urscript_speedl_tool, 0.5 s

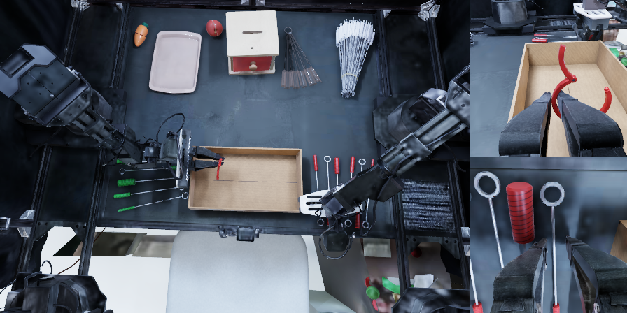R 231 819 66, 0 100 -1, -100 0 -2, 16. L -47 738 176, 99 10 -4, -4 -1 -100, 5. Camera 831, -1 97 25, 100 1 0

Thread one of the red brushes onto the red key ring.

speedl(in_tool([0.000, 0.001, 0.000, 0.00, -0.02, 0.00]), a=5) # right
rq_move(255) # right
speedl(in_tool([0.000, 0.000, 0.000, 0.00, 0.00, 0.00]), a=5) # left
rq_move(255) # left
